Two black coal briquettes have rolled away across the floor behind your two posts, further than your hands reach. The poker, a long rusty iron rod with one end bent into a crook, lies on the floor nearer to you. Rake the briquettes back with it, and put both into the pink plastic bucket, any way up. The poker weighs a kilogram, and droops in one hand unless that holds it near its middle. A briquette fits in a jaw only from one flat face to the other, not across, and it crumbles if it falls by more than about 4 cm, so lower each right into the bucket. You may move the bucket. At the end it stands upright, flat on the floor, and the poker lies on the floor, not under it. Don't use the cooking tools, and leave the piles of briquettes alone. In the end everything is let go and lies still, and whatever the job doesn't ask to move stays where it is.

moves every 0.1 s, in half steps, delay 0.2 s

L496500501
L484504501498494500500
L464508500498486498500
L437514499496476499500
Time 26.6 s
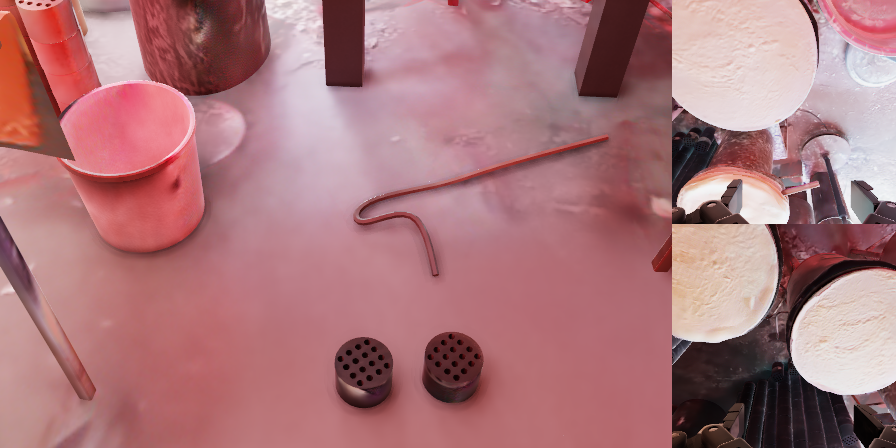C550 R681515704505589546401500511088 L493516720502588547400499506088

L410520493493464497500
L382524488491454495500
L356532478489442494500
L332536466486434492500
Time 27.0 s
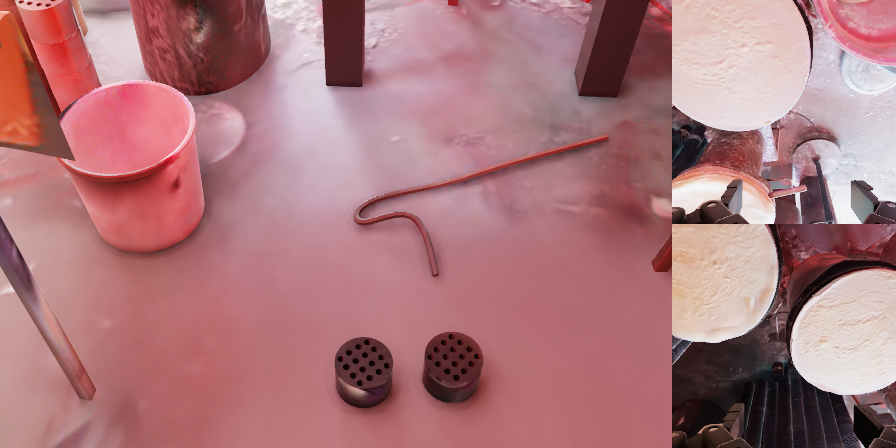C550 R681515704505589546401500511088 L487517720499589545400500497088

L311540452486424490500
L293546432486416488500
L281550410485410486500
L273554385485404486500
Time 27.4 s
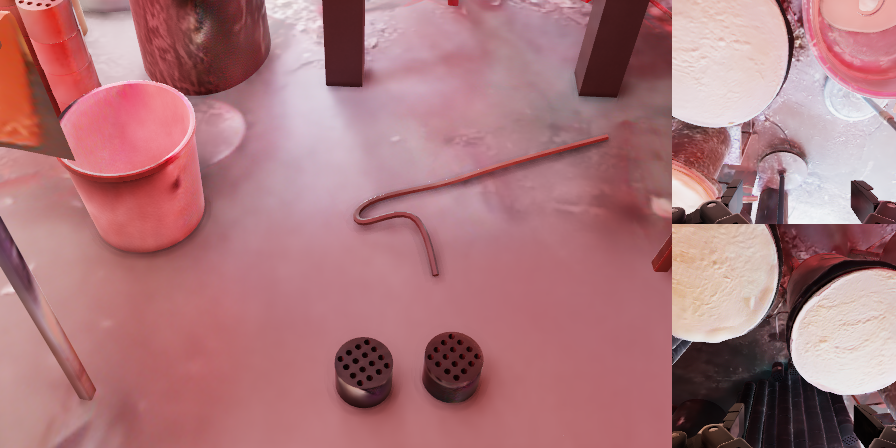C550 R681515704505589546401500511088 L468522717490591539404502471088

L325542403490424490500
L323544382490420488500
L323546360489416486500
L313554325489406484500
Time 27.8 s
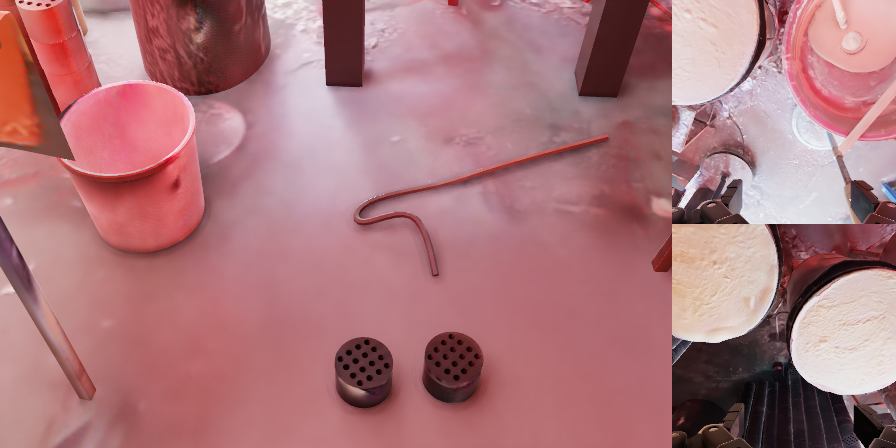C550 R681515704505589546401500511088 L443528706482594529421504439088

L353544355491424485500
L355546330493418485500
L363550307493414483500
L365556272495404483500
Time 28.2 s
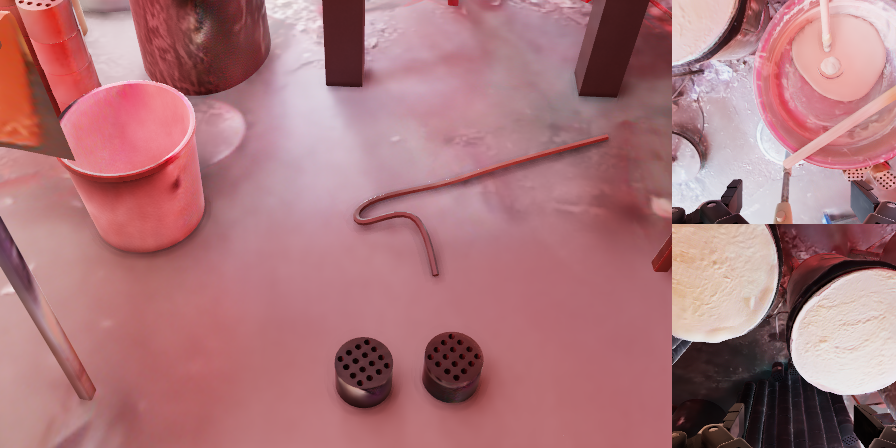C550 R681515704505589546401500511088 L420534687480597517450505413088

L396544313495422485500
L407546293497418484500
L423548278497414484500
L433554254499408482500
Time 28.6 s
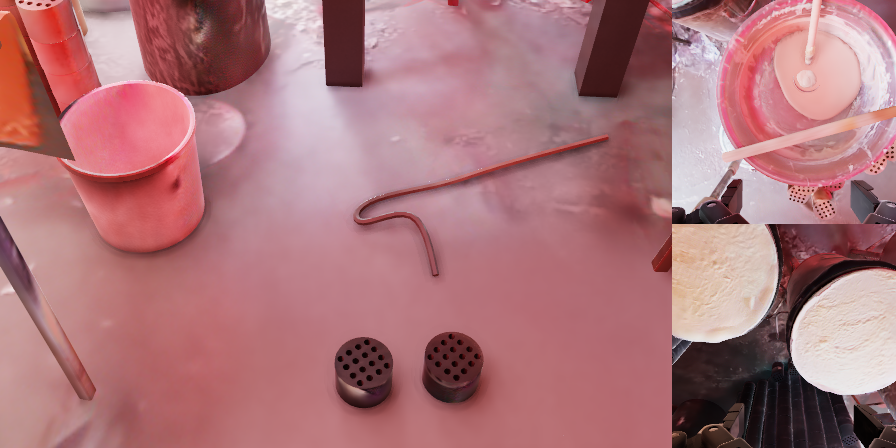C550 R681515704505589546401500511088 L407539665482598509480505402088

L453542301500426486500
L468544290500424486500
L483544288502424486500
L496546275501420484500
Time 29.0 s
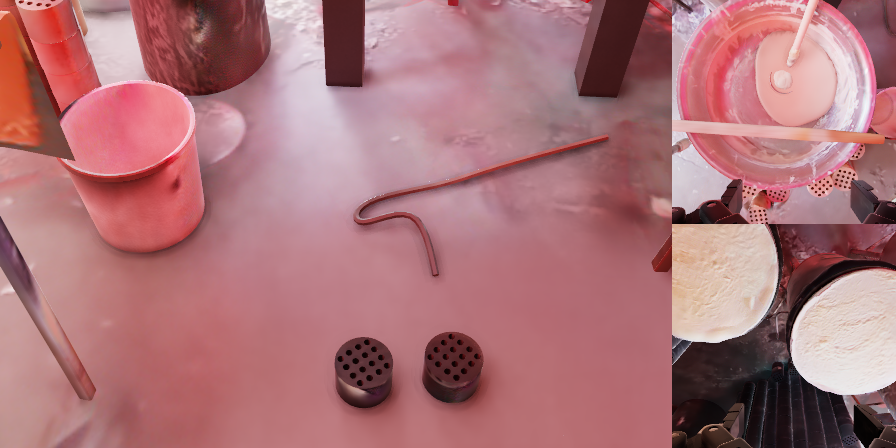C550 R681515704505589546401500511088 L398545640486599502515504401088

L511548271503418483500
L523546279503420483500
L534542297504426485500
L540538321504434487500
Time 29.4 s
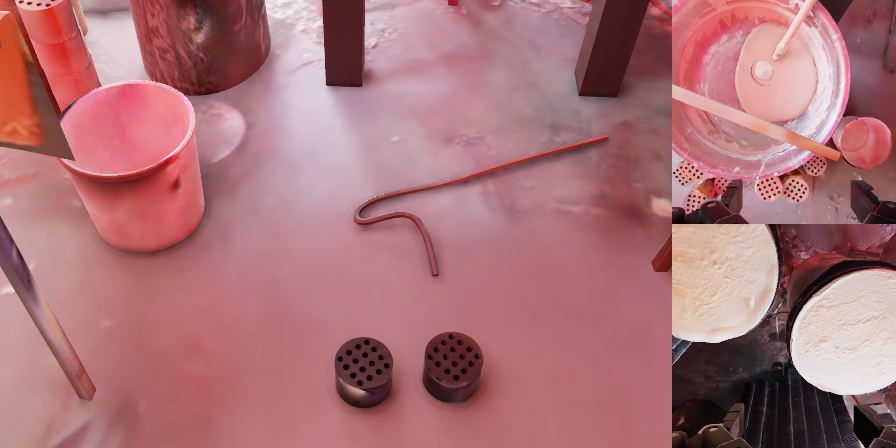C550 R681515704505589546401500511088 L397550614492600499545503411088

L541532349502444489500
L536526380503456493500
L528518414501468496500
L519512446502480498500
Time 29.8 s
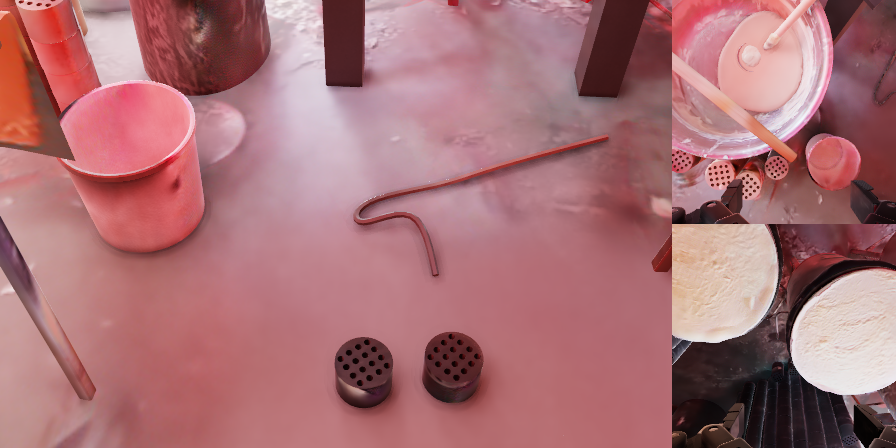C550 R681515704505589546401500511088 L401555592498600499569501427088

L511508470502488498500
L505504485502494498500
L503504493
L501502496
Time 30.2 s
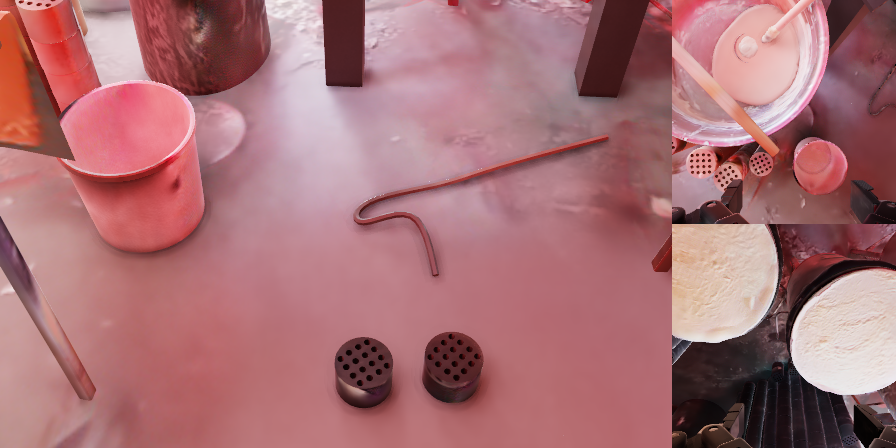C550 R681515704505589546401500511088 L403557584500600500576500435088

hold
hold
hold
hold
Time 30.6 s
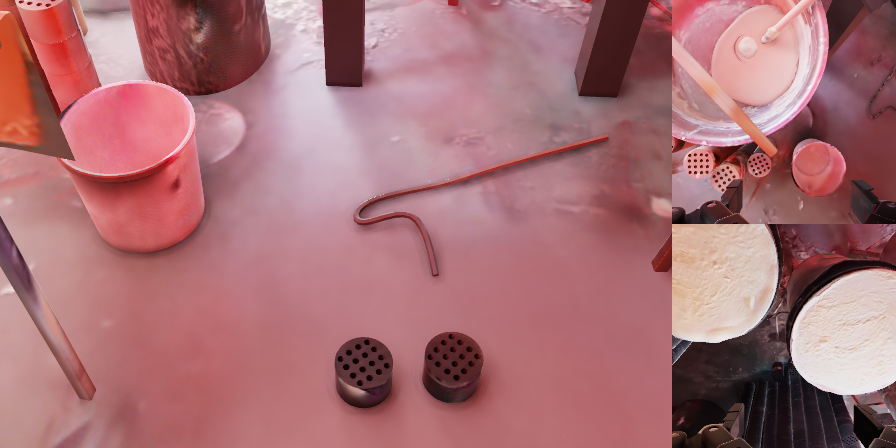C550 R681515704505589546401500511088 L404557583501600501576500436088

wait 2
L497502496
L489514482500494500500
L479532459500486500500
L465554429500474500500
L455582394502462502500
L451612356502452502500
L454642319504440501500
L468676282506432501500
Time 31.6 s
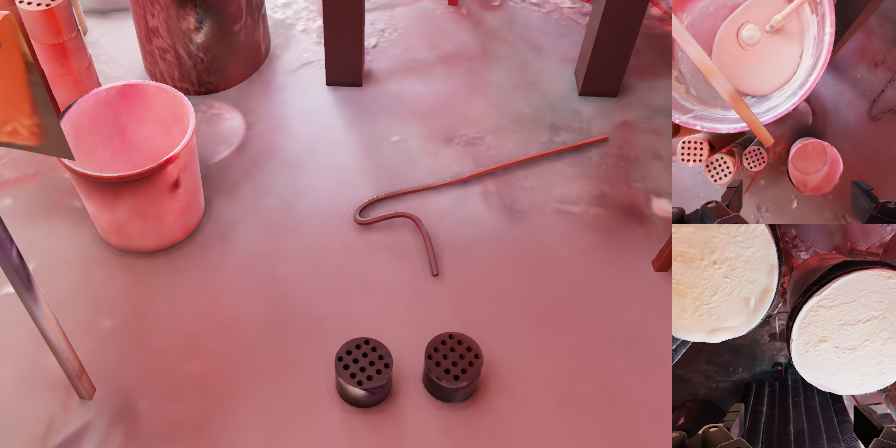C550 R681515704505589546401500511088 L399564573500600501583500445088

L481644323504444499500
L504670298504438499500
L532700275504432499500
L533664318504444501500
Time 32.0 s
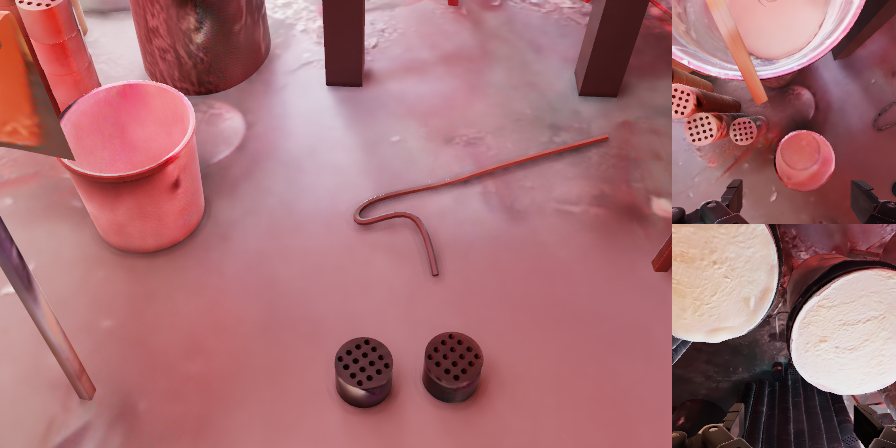C550 R681515704505589546401500511088 L395580553500600503594501465088

L567702289504436501500
L558654346504452501500
L598698317504440501500
L582652362504454501500
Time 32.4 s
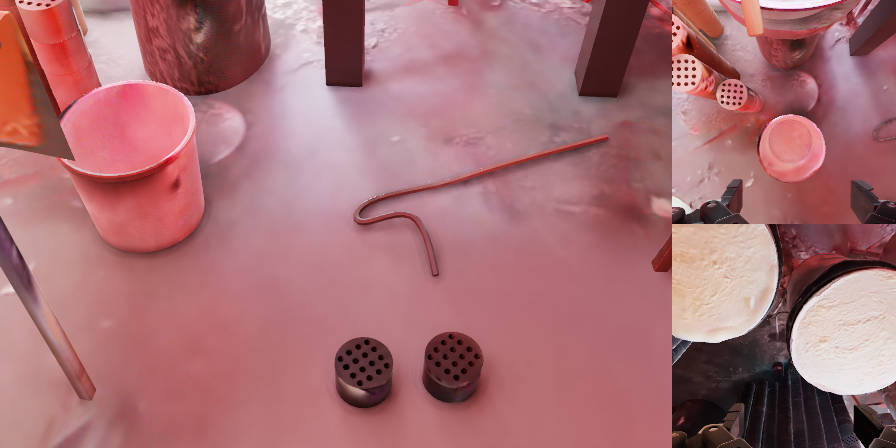C550 R681515704505589546401500511088 L399602529499600504599502489088

L627704332504440501500
L604658374504454501500
L657712351504440501500
L629664388504454501500
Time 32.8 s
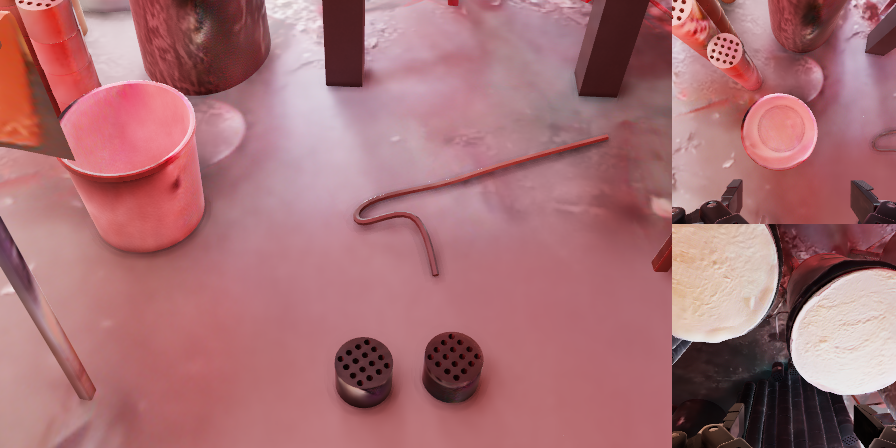C550 R681515704505589546401500511088 L409623510497600506599502511088

L686716376504440501500
L649668409504452501500
L707718407504440501500
L663670435502452502500
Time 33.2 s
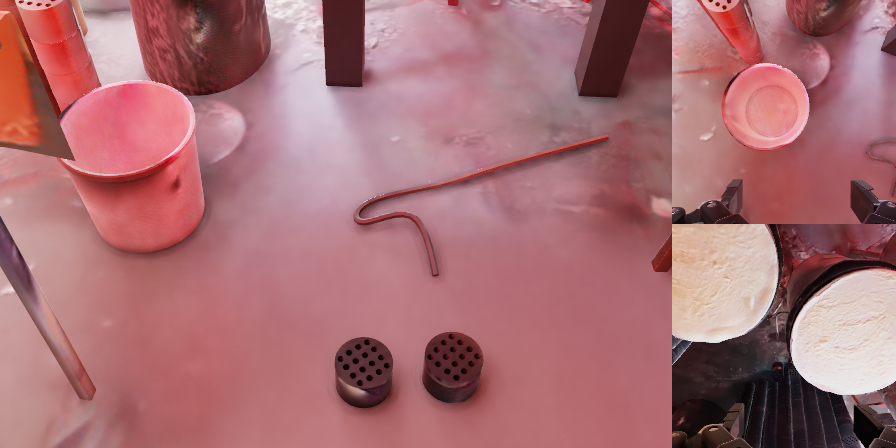C550 R681515704505589546401500511088 L426645494495600507595502532088

L719716442504440501500
L672668464502454502500
L724710479504442501500
L673662492502454502500
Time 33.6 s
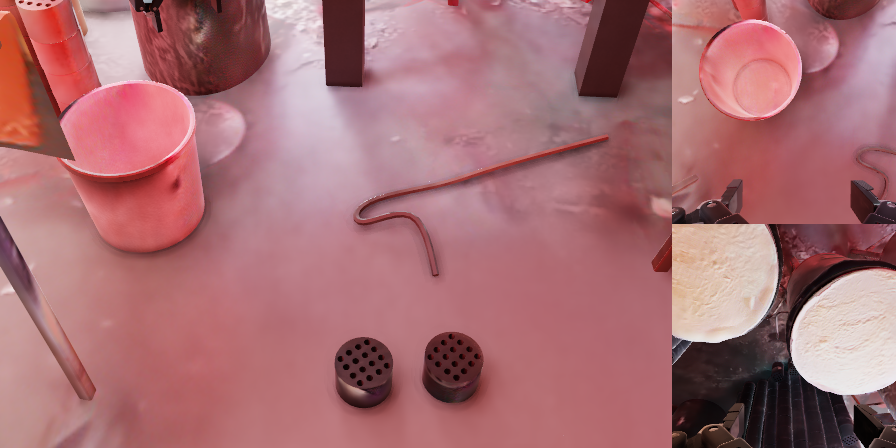C550 R681515704505589546401500511088 L448668485493600507585502553088

L720700515505444503500
L669652517502456502500
L709686545505446503500
L659642541502458502500
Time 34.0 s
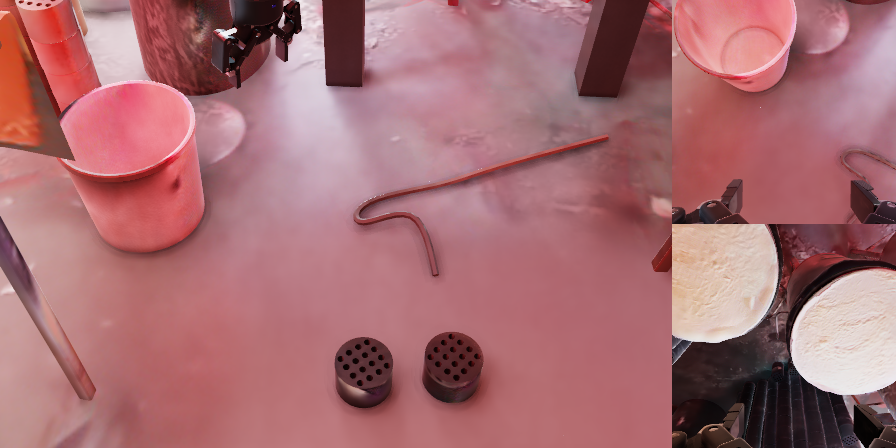C550 R681515704505589546401500511088 L472690483491599507572502569088

L691670570503450504500
L644630560502462502500
L668652589502454502500
L678664615503448504500
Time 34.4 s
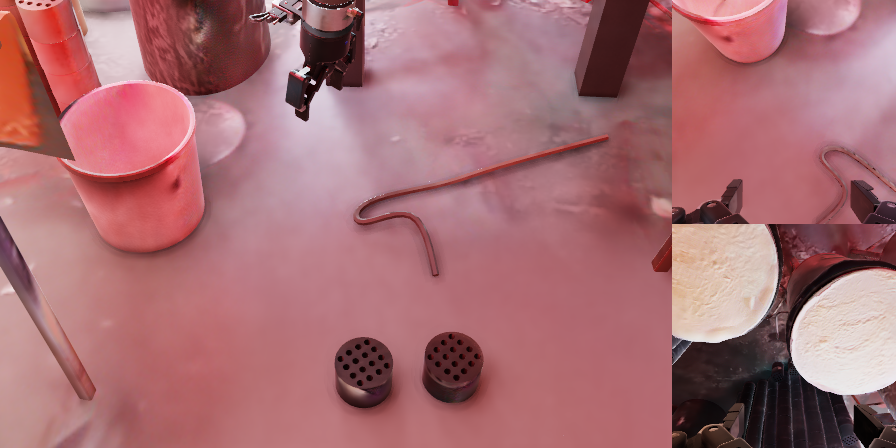C550 R681515704505589546401500511088 L494710488489599506557501582088

L643632599502458502500
L644636617503454504500
L631628625503456504500
L622622629503458504500
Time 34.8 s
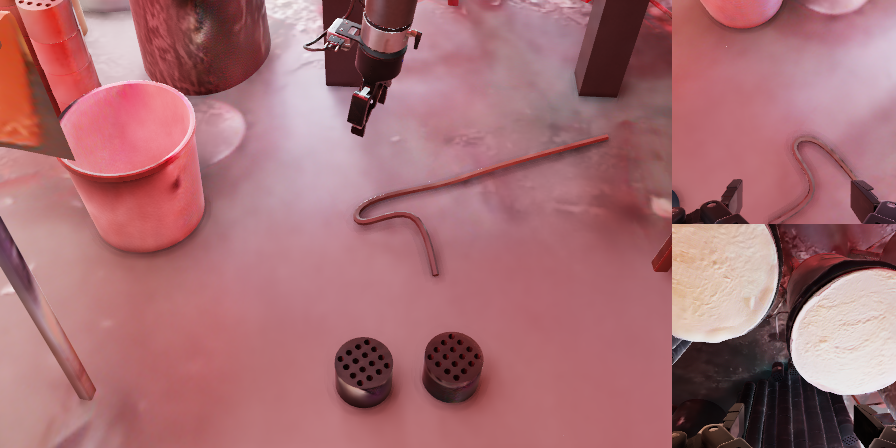C550 R681515704505589546401500511088 L514727499487599505540501591088

L602606620502462502500
L575580595502472502500
L548552565502480500500
L527530538500488500500
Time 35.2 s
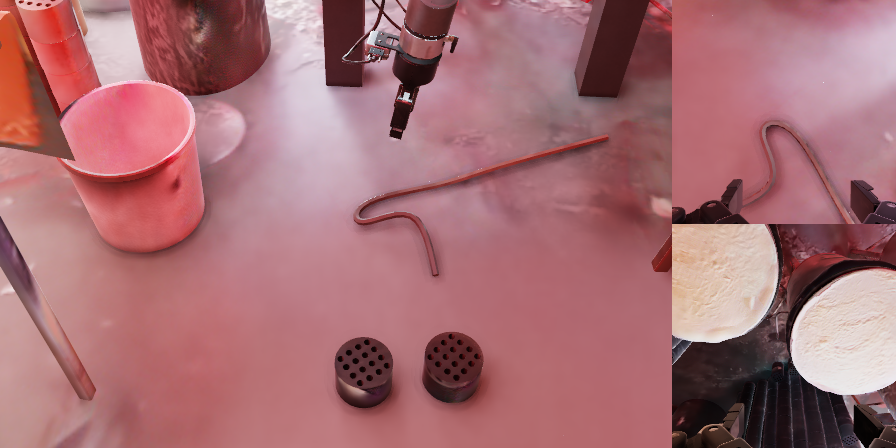C550 R681515704505589546401500511088 L529743514485599503523500597088

L514514520500494500500
L506506511
L503504506
hold
